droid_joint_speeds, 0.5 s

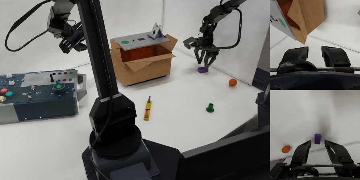R joints 0 28 12 -1 49 -85, 425 -292 50, 0 0 -100, 100 -6 1, 48. L joints 9 19 11 -65 49 44, 515 229 196, 49 -61 -62, 13 75 -65, 29. Camera -395 415 586, 76 -33 -56, -39 -92 0

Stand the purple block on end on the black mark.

[0.01, 0.00, 0.00, 0.00, 0.00, 0.01, 0.30, 0.06, 0.00, 0.01, 0.04, -0.02, -0.15, 0.58]
